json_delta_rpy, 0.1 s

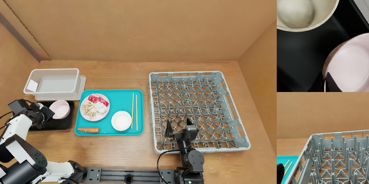R 242 -226 195, 99 13 -4, 12 -99 -11, 98. L 288 474 77, 40 10 -91, 75 -61 27, 5. Camera 52 -38 842, 47 1 -88, 3 -100 0

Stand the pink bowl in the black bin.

{"left": {"position": {"x": 0.1, "y": -0.4, "z": -5.9}, "rotation": {"roll": 0.2, "pitch": -0.1, "yaw": 0.0}, "grip": 0.00}}
